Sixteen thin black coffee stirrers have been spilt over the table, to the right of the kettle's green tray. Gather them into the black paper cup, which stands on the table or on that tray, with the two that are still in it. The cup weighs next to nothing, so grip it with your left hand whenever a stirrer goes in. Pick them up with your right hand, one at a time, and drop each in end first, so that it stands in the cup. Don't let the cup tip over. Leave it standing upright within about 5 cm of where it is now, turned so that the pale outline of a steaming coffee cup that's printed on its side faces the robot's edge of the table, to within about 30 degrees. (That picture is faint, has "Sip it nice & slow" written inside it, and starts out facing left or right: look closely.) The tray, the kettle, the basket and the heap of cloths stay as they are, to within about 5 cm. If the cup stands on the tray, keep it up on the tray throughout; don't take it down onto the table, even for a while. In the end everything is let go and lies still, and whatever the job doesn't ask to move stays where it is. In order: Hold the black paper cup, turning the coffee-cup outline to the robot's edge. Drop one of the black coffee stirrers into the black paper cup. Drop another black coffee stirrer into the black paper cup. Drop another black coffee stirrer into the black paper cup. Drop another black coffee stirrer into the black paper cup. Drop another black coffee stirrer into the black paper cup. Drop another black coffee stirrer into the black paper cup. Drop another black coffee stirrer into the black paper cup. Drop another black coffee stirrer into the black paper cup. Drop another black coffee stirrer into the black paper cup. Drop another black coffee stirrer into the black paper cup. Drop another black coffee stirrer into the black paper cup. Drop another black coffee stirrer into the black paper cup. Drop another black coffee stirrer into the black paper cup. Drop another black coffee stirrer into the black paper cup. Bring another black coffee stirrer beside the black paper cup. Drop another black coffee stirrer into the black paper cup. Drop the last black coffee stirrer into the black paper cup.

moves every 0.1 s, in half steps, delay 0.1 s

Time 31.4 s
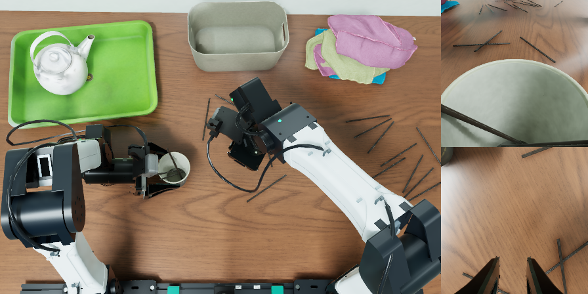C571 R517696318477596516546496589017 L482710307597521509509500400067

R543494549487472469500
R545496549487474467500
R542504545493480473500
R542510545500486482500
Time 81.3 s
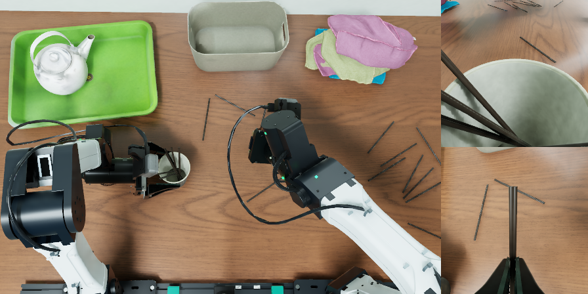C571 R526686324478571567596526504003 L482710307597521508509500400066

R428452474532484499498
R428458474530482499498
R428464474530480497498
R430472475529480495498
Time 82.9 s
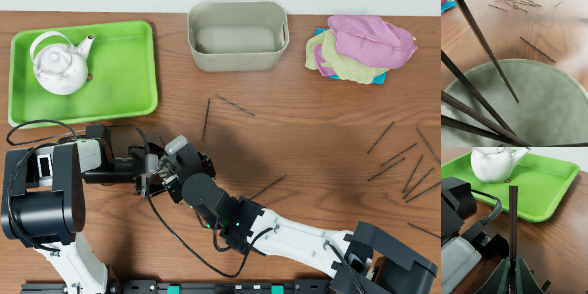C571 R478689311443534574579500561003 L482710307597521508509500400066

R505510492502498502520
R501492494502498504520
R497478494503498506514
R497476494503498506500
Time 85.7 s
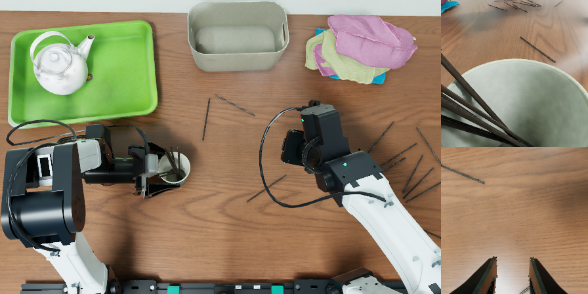C571 R549695323489584554597521487021 L482710307597521508509500400066

R569478535489512505500
R572478538490512503500
R572478538490512503500
R574480540488512503500
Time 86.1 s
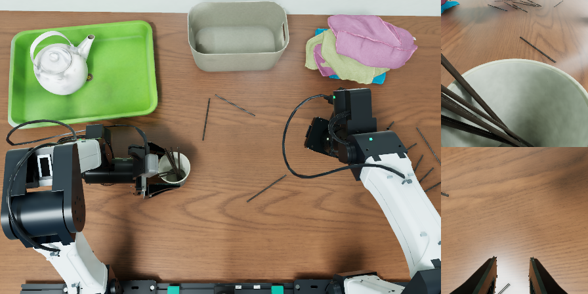C571 R562695326493589545595520475021 L482710307597521508509500400066

R574480538488512503500
R576482540488514503500
R578482538488514503500
R580482541488516501500
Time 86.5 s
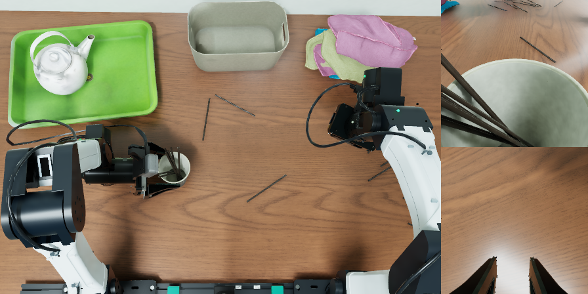C571 R575696330496594534592517464021 L482710307597521508509500400066

R582484541488516501500
R582486539486518501500
R583488537484520500500
R585490537484522498500
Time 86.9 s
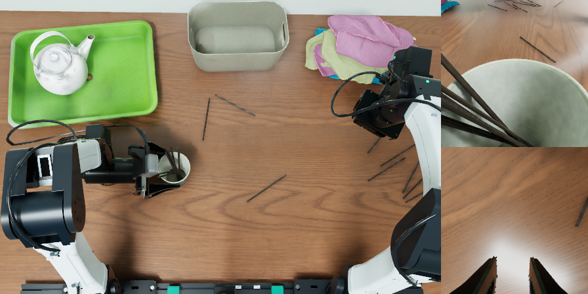C571 R589696335498597522587513452021 L482710307597521508509500400066

R587490537482522498500
R591494536478526498500
R595496536474532495500
R591504532483526492500
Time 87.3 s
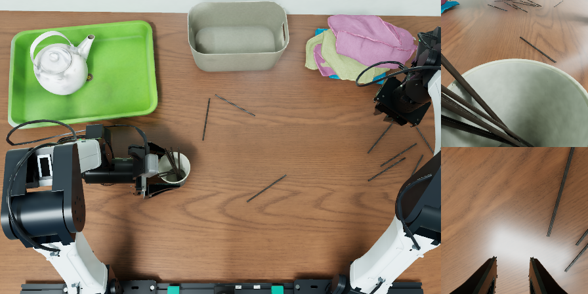C571 R602696340497600508581507441021 L482710307597521508509500400066

R581510529495518491500
R563506517499510492500
R543510509501506494500
R528516503501504494500
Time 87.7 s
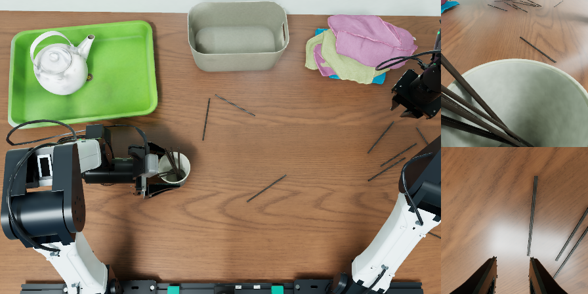C571 R613699343498600502575503434021 L482710307597521508509500400066

R520522500
R517526494
R515526492
R513524491
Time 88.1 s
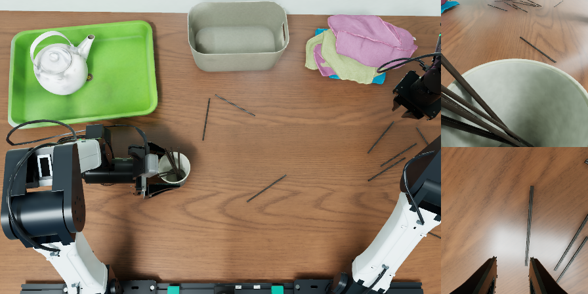C571 R615702344499600503574503433021 L482710307597521508509500400066

R513522491
R513522491
R515520493
R513516491
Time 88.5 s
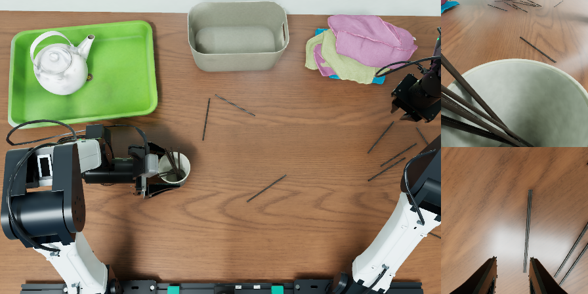C571 R615705344499600503574503433021 L482710307597521508509500400066

R511512493
R511510493
R511506495
R511506493
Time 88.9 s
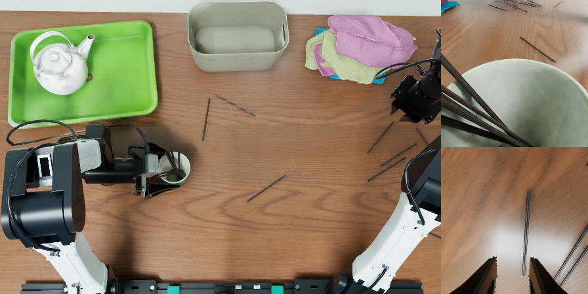C571 R615706344499600503574503433021 L482710307597521508509500400066

R511508493
R509506495
R504506496
R502504498
hold
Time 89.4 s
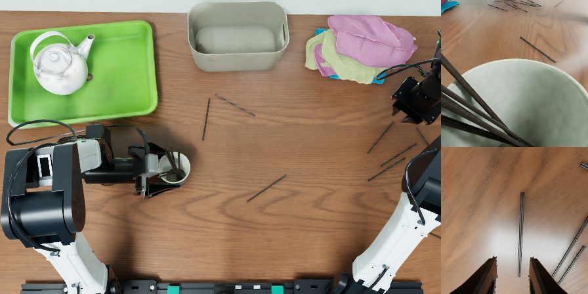C571 R617707343501600502574501433021 L482710307597521508509500400066

hold
hold
R506530501
R512556503
R510556497
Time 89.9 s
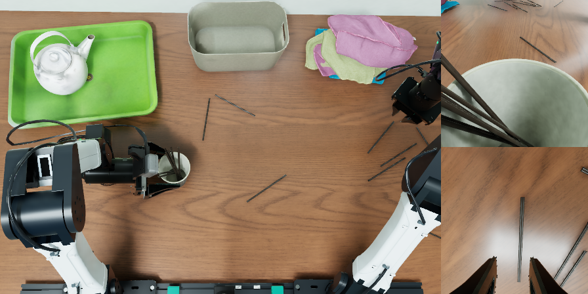C571 R617709344501600503574501433021 L482710307597521508509500400066

R505554494
R502542498
R500534500
R498532498
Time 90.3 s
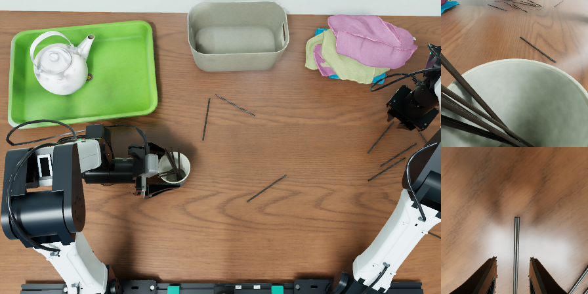C571 R619718343501600502574501433021 L482710307597521508509500400066

R500528498
R500520498
R498518498
R498516498
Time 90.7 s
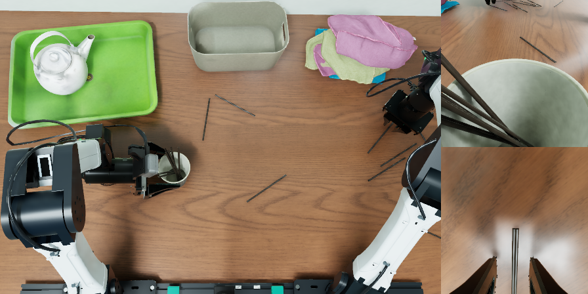C571 R619723343501600502574501433021 L482710307597521508509500400066

R498514498
R498516496496500504500
R498516496
R498516498
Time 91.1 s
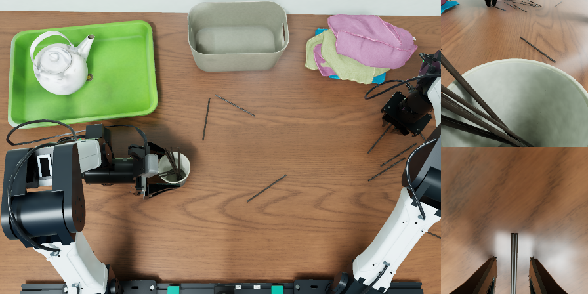C571 R618725343501600502574501433021 L482710307597521508509500400066

R498518496
R498520496496500504500
R498520496496500504500
R498520496
R498520496
R498520496
R498518496496500504478
R498518496496500504478
R498520496496500504494
R498520496
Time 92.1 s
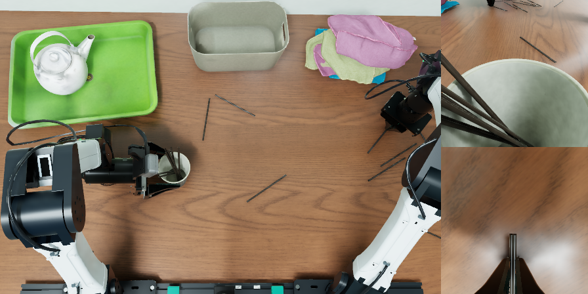C571 R618725343500600502574501433003 L482710307597521508509500400066

R498518496
R498518496
R498518496
R498518496
R498518496
R498520496
R498518496
R498518496
R498518496
R498518496
R498518496
R498520496
R498518496
R498518496
R498518496
R500490498498500502498
R502462502500500500498
R503422506512490499498
R507384515528480497498
R470364513543472496498
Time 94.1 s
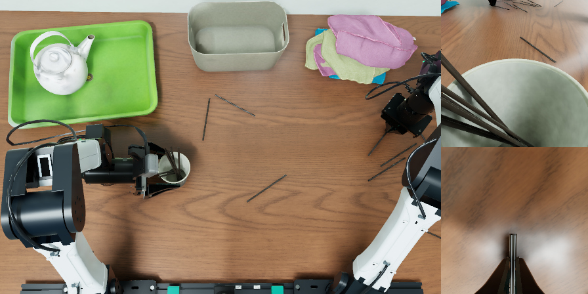C571 R618724341499600499576500435003 L482710307597521508509500400066

R431350505551466495498
R407370500546468499498
R396398499538468500498
R396420497532470503498
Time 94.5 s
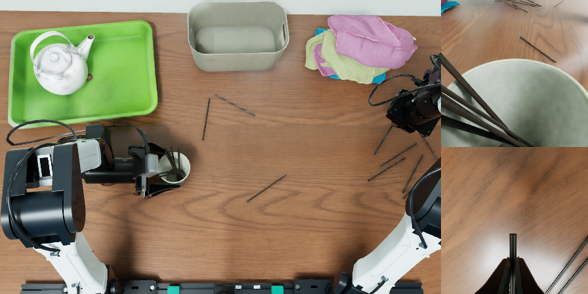C571 R612707339501598518584509446003 L482710307597521508509500400066

R400428494528474503498
R402424494530476503498
R402422496532476501498
R400424494532478503498
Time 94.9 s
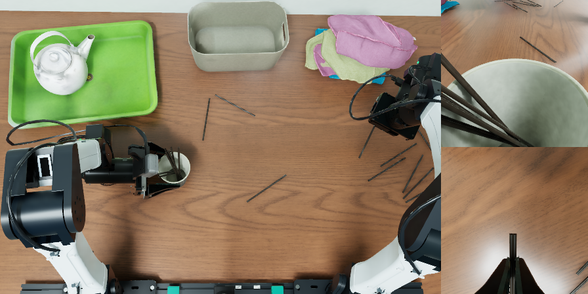C571 R598701337498596528590514458003 L482710307597521508509500400066

R398428491530478503498
R399432487530480503498
R399436487530480505498
R399438485528482505498
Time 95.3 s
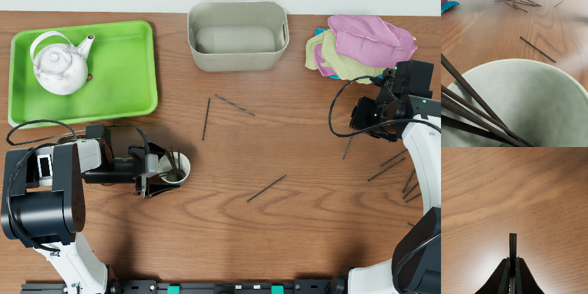C571 R584695335495592539594517472003 L482710307597521508509500400066

R401440484525484507498
R401442482525484507498
R405442482528486505498
R408444480528486505498
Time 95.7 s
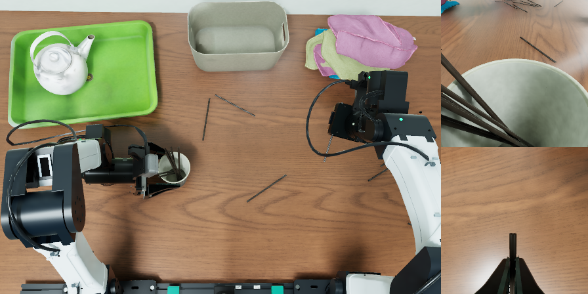C571 R569690332490587548597520484003 L482710307597521508509500400066

R408446478526488505498
R410448479524488504498
R412450479524490504498
R414450477526490505498
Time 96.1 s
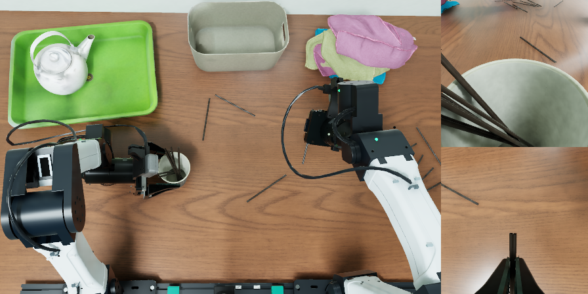C571 R554686330484582555598521497003 L482710307597521508509500400066

R414452475526490505498
R416452475526490505498
R416454475524490504498
R416456475524490504498
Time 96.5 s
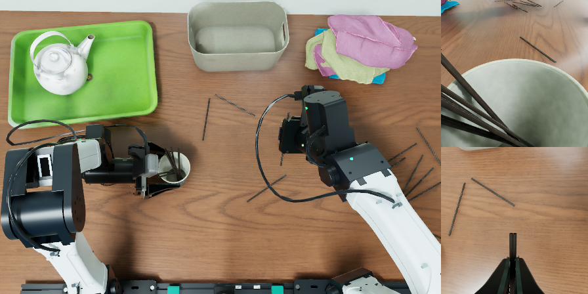C571 R540683327478576562597521509003 L482710307597521508509500400066

R418454475526490505498
R420454476525490507498
R420456474525488507498
R420456474525488507498
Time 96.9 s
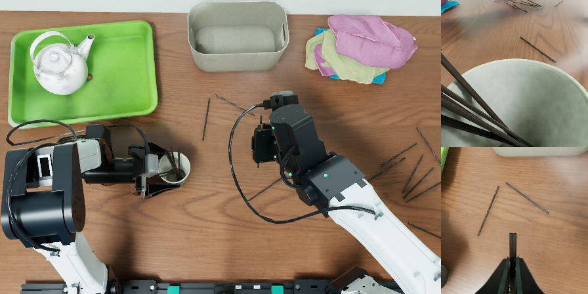C571 R525680324472569567596519520003 L482710307597521508509500400066

R420460474526488505498
R420464474524486504498
R420472476522486502498
R420480476524484502498
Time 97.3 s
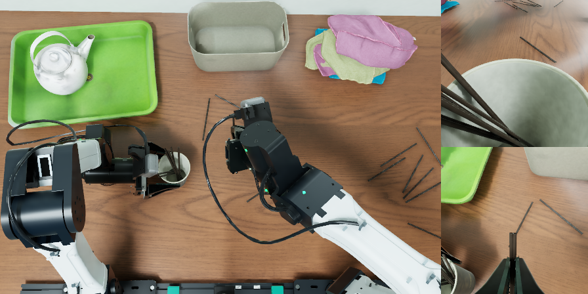C571 R511676320464559572593517532003 L482710307597521508509500400066

R418478473526482501498
R421480472524480499498
R421482472526478497498
R418482473530476497498
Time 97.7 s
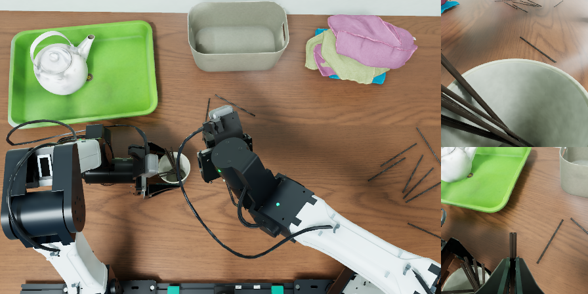C571 R496675317456549575589513544003 L482710307597521508509500400066

R419486469534472498498
R419492467537468494498
R429506468527476493498
R437514471517484492498
